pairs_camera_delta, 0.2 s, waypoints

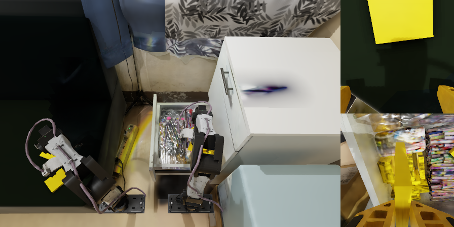R 144 160 997, 2 60 80, 17 -79 59, 12. L -435 233 837, -14 63 76, -65 -64 41, 90. Camera 1299, 2 -54 -84

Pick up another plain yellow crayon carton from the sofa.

R: position x=+27 y=+10 z=+7 rotation rx=+1.7 ry=+0.1 rz=-8.0 grip=-12 | L: position x=-35 y=+21 z=-20 rotation rx=-5.7 ry=-7.1 rz=-1.4 grip=+1
